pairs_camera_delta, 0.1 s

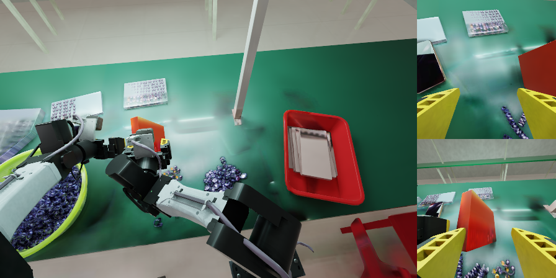R -186 15 614, -15 -63 76, 99 -11 10, 72. L -350 10 675, 17 -24 96, 98 2 -17, 94. Camera 705, 0 -52 -86

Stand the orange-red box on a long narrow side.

R: position x=+14 y=+5 z=+7 rotation rx=+1.4 ry=+2.8 rz=+1.2 grip=-1 | L: position x=-13 y=-25 z=-29 rotation rx=+4.5 ry=-2.6 rz=+1.2 grip=+1
